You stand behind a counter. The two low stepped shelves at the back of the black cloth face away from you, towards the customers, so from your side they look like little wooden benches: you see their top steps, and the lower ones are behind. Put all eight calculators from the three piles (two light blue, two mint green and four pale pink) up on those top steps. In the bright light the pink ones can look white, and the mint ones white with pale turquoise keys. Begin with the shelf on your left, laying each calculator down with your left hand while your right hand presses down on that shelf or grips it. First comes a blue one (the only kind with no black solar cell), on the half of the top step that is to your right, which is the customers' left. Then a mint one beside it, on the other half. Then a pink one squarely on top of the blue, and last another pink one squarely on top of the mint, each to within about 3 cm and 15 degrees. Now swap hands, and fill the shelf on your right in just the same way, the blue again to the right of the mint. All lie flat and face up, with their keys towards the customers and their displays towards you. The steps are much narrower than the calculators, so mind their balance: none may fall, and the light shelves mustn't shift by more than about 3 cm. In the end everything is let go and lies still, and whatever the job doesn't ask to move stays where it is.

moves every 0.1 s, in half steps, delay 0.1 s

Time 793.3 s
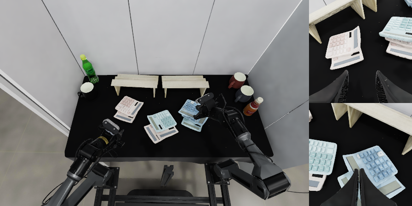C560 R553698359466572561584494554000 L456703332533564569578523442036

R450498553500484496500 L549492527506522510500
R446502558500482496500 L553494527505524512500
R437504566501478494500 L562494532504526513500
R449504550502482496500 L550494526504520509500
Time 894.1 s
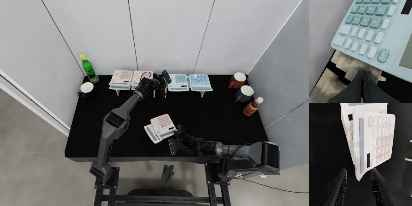C560 R529729330465578553476438575033 L516715409542573553542536417000

R496504495 L497526496494500504500
R496504495 L498526495494500504500
R497504496 L496526494494500504500
L496526495494500504500
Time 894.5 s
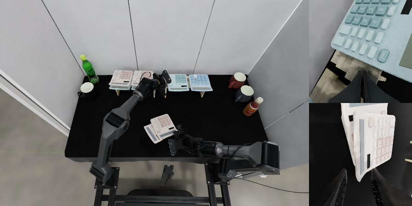C560 R529730330465578552475438575033 L516715409542573553542536417000

L498526495494500504500
L498526495494500504500
L496526494494500504500
L496526495494500504500
R493514510499498502500 L496526495494500504500
R484530519498496504500 L498526495494500504500
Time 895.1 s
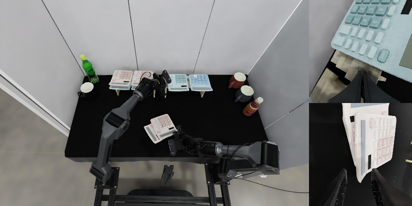C560 R528730329464578552474439575033 L516715409542573553542536417000

R479538523 L498526495494500504500
R480538526 L496526494494500504500
R484530523 L496526494494500504500
R489522521 L496526494494500504500
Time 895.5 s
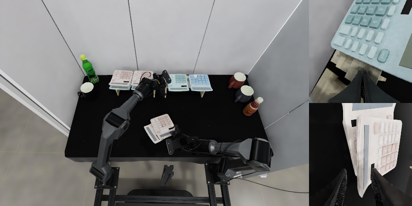C560 R524737333462578550473439575033 L516715409542573553542536417000

R495512513 L497526496494500504500
R497504510 L497526496494500504500
R501498507502502501486 L496526494494500504500
R502498505500502500486 L496526495494500504500
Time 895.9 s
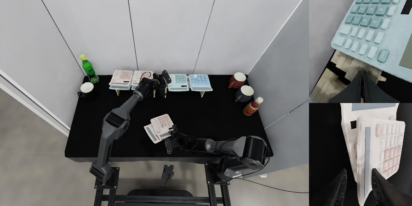C560 R523739334462578550473439574027 L516715409542573553542536417000

R504498506500502500492 L498526495494500504500
R504498506 L498526495494500504500
R502498505 L496526494494500504500
L496526494494500504500
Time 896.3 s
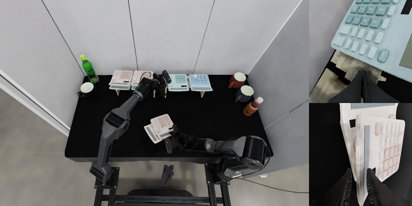C560 R524739334462578550474439575019 L516715409542573553542536417000

L496526495494500504500
L498526495494500504500
R499496502501500503481 L498526495494500504500
R497496501501500503481 L496526494494500504500
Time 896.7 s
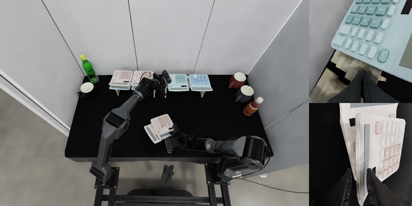C560 R524739334463578550474439575014 L516715409542573553542536417000

R498498499500500500487 L496526494494500504500
R500498500500500500487 L496526495494500504500
R500498500500500500487 L496526495494500504500
R500484500 L498526495494500504500
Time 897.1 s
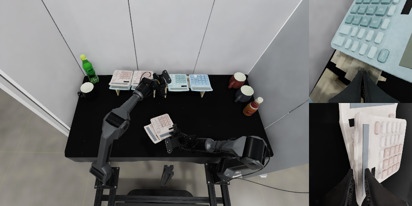C560 R524739334462578550473439575014 L516715409542573553542536417000

R500470500 L498526495494500504500
R499448502 L496526494494500504500
R498430504 L496526494494500504500
R499446502 L496526494494500504500
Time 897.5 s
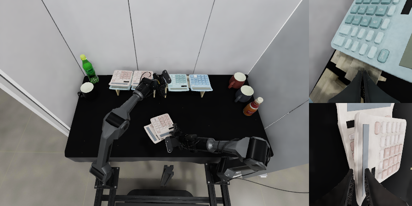C560 R524733334462578550474440575014 L516715409542573553542536417000

R500468500 L496526495494500504500
R500486500 L498526495494500504500
R497488501 L496526495494500504500
R497488501 L496526494494500504500
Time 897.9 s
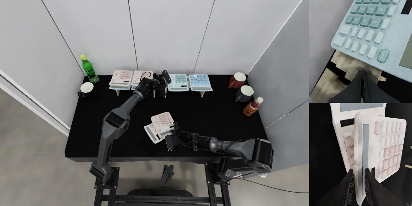C560 R525731334464579549473440576014 L516715409542573553542536417000

R496486503 L496526494494500504500
R496490503 L496526495494500504500
R497494501 L498526495494500504500
L496526494494500504500
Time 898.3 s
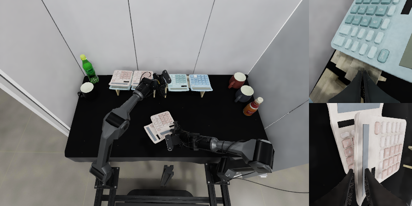C560 R524730335463578550474439575014 L516715409542573553542536417000

L496526494494500504500
L498526495494500504500
L496526494494500504500
R521476506503504499490 L496526494494500504500
R545452514506510496490 L498526495494500504500
R569426524505514494490 L496526494494500504500
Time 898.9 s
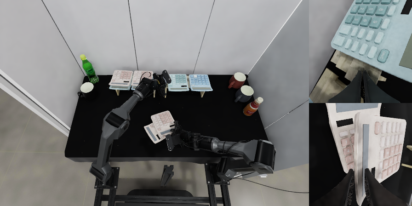C560 R526726335463577552475438575014 L516715409542573553542536417000

R586412530504518493490 L496526495494500504500
R592408536503518490490 L496526495494500504500
R591408538501518489490 L498526495494500504500
R586414551498518490490 L498526495494500504500
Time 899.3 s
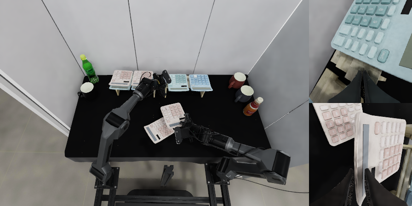C560 R538712340471577557481437575014 L516715409542573553542536417000

R582416564497518489490 L496526495494500504500
R567438570496516491490 L496526495494500504500
R554456570495514493490 L496526494494500504500
R544476572493512492490 L496526494494500504500
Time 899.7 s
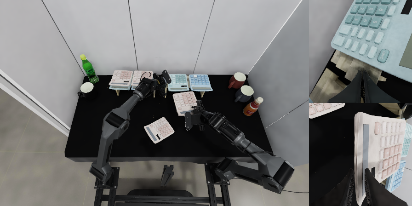C560 R553697352482578559487438578014 L516715409542573553542536417000

R528490550494508495490 L497526496494500504500
R525496556493508496490 L496526495494500504500
R528500564492508498490 L496526494494500504500
R534500578490510497490 L498526495494500504500
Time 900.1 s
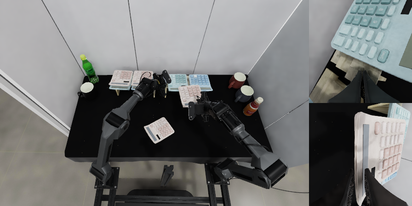C560 R557694360486580558490441580014 L516715409542573553542536417000

R524504559493508496490 L496526494494500504500
R524508559492506498490 L496526495494500504500
R529512566491508500490 L496526495494500504500
R536514579491508500490 L496526494494500504500
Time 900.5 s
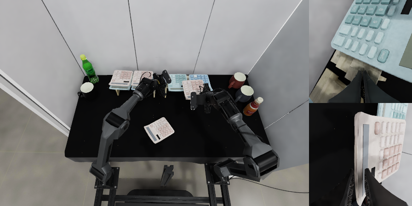C560 R563693371490583555493444583013 L516715409542573553542536417000

R525514560493506501490 L496526494494500504500
R525516560495504502490 L496526495494500504500
R525518560495504502490 L498526495494500504500
R528518564495504502490 L496526495494500504500
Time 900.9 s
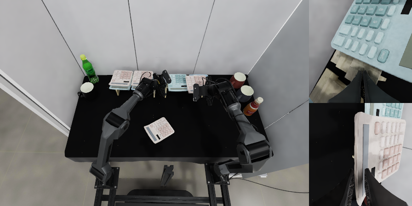C560 R568695382492584553496447585013 L516715409542573553542536417000

R525518556495504502490 L496526495494500504500
R517516538 L498526495494500504500
R513514531 L496526495494500504500
R512514529 L496526495494500504500
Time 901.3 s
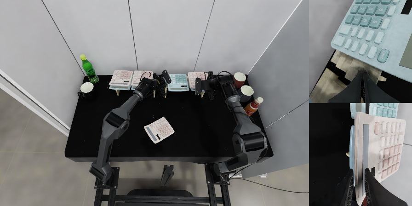C560 R571696388492585551497448586013 L516715409542573553542536417000

R512514529497502501490 L498526495494500504500
R512514524 L498526495494500504500
R509514522 L496526495494500504500
R510512521 L496526494494500504500
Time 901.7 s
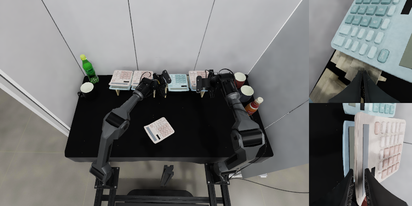C560 R573697392493586551498449586013 L516715409542573553542536417000

R510512521496502503490 L498526495494500504500
R510512521 L496526495494500504500
R506512514 L496526494494500504500
R503510511 L496526494494500504500
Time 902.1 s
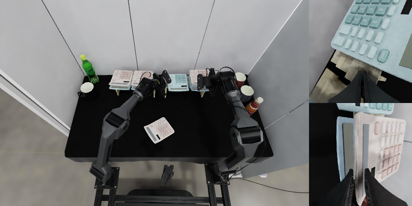C560 R574698394493586550499450586013 L516715409542573553542536417000

R501510507 L498526495494500504500
R502508505 L496526495494500504500
R502508505 L496526495494500504500
R502508505 L498526495494500504500
R500508504 L496526495494500504500
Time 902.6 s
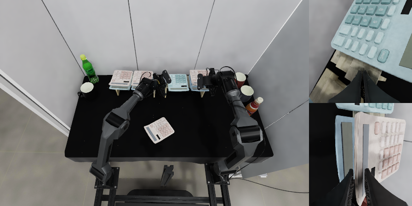C560 R574698395493586550499450587013 L516715409542573553542536417000

R501504503 L496526495494500504500
R499502502 L496526495494500504500
L496526495494500504500
L498526495494500504500
R501510507504500500490 L498526495494500504500
R501518512 L496526495494500504500
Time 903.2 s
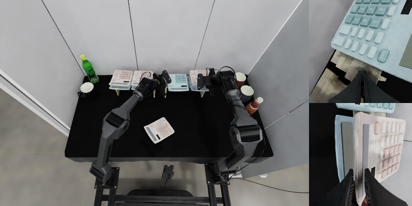C560 R574699395492586550499450587013 L516715409542573553542536417000

R501520512504500500490 L496526495494500504500
R503522508 L496526494494500504500
R502522505 L496526494494500504500
R501520503 L496526495494500504500
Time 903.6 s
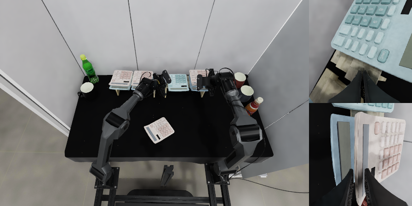C560 R575702397492585552499448585013 L516715409542573553542536417000

R500520500 L496526495494500504500
R501518498 L498526495494500504500
R501514498 L496526495494500504500
R501508498 L496526494494500504500
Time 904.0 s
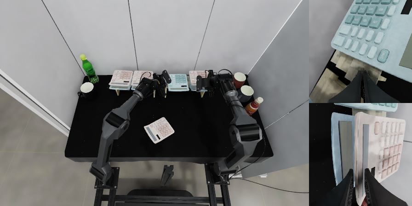C560 R575704397492585552499448586013 L516715409542573553542536417000

R501504498 L498526495494500504500
R501504498 L496526494494500504500
R500504500502498501514 L496526494494500504500
R500502500502498501509 L498526495494500504500
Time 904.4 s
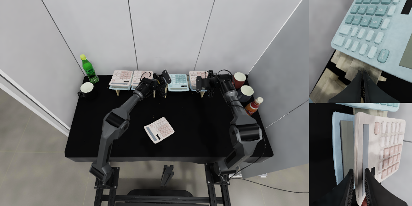C560 R575705397492585552499448585015 L516715409542573553542536417000

R500500500500500500506 L496526494494500504500
R500500496 L496526495494500504500
R501502494 L496526494494500504500
R501502494 L498526495494500504500
R501496494498500499505 L496526495494500504500
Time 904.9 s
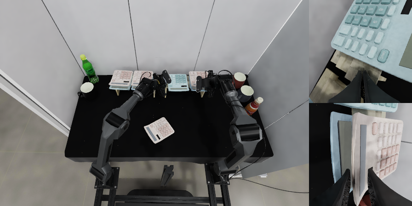C560 R574705398491585553499447585022 L516715409542573553542536417000

R500492496498500499505 L496526494494500504500
R499492497 L496526494494500504500
R500492500 L496526494494500504500
R502492501 L496526495494500504500
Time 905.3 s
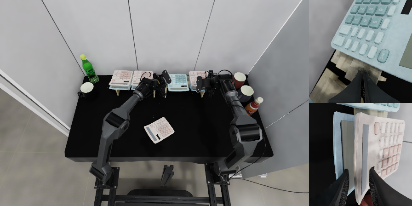C560 R575705397492585551499448586026 L516715409542573553542536417000

R502494501 L496526494494500504500
R502494501 L496526494494500504500
R500494500 L498526495494500504500
R500496500 L496526494494500504500
L496526494494500504500
L498526495494500504500
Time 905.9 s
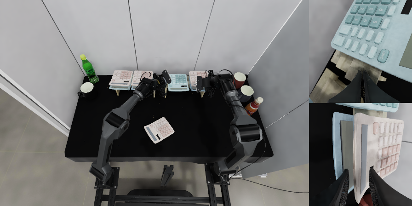C560 R575704397492585552499448585026 L516715409542573553542536417000

L496526494494500504500
R503482490 L498508499494500504500
R504466479 L501490503494500504500
R486464461502506501500 L492462494495500504500
R469470446504512502500 L480436485497502505500
R467486451501512503500 L480432487
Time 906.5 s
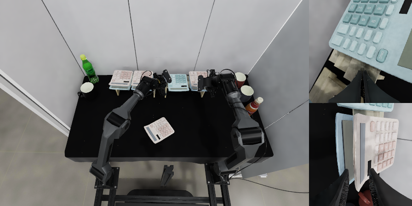C560 R574699393493584553501447585026 L515716408541577550541533415000

R457510449501512503500 L478430477509506509530
R449526447501512503500 L479426471520512515530
R443532448502512501500 L482426469524516515520
R442532450505512503500 L484438452526522520500
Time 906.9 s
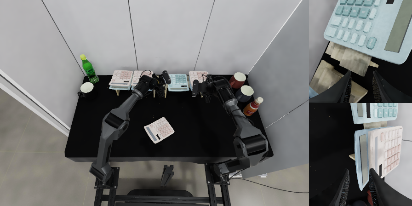C560 R566699383496584554508446584026 L512713402535581546532536412030

R442532450507510504500 L485446438527526523500
R460524468507506504500 L485452432529528522500
R480514487505504503500 L486454430531528518500
R492506498 L490452450530522511500
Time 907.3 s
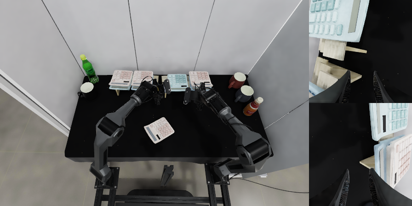C560 R559703376498582557513444582026 L509714388529584545511544411030

R497504501 L492458451529522510500
R497506501 L490462445529524510500
R496506500 L491464448525524508500
R496506500 L493466444526524507500
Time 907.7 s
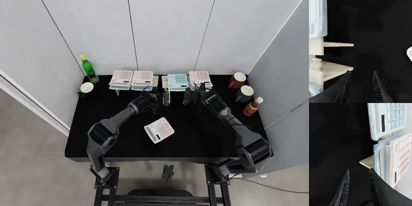C560 R559703377498582558514443581026 L506716376526584547494550414030

R498504499 L491470444526526507500
L493470447527526505500
L493474447525526504500
L493478443525528504500
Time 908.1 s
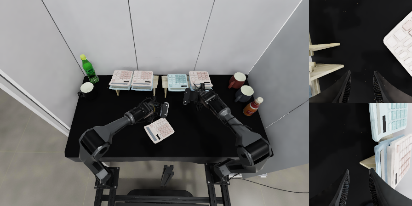C560 R559703377498582558513443581026 L502719365526584548477554419030

L494478445523526503500
L493482444522526500500
L493484443522528500500
L494484445521528499500
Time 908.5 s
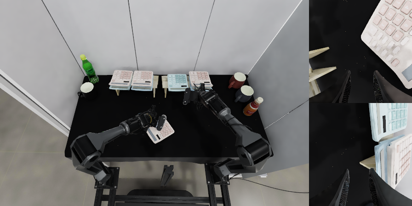C560 R559703377498582558513443581026 L498723353526583549460556427030

L495488444519528498500
L494492441519530498500
L497492445517528497500
L498494447515528497500
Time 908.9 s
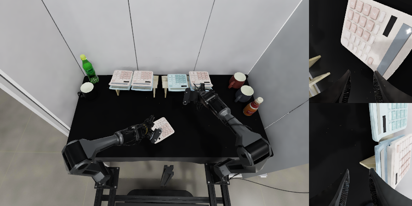C560 R559703377498582558513443581026 L494728341528583549445555437030

L500492455513526496500
L504490462513524493500
L507486470513522493500
L514480482510516489500
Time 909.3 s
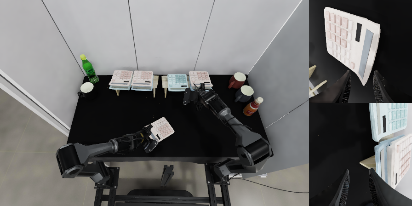C560 R559703377498582558513443581026 L491732333530583547435554447030

L516478486510512489500
L517476489508510488500
L515478488508510488500
L516478490506510488500
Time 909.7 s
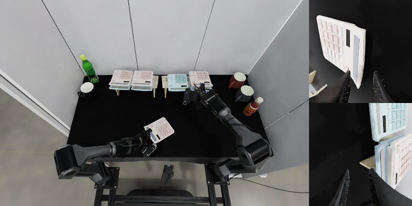C560 R559703377498582558513443581026 L490733329532582547431554451030

L516478490506510488500
L518476491506510488500
L518476491505510489500
L518474496506508488500
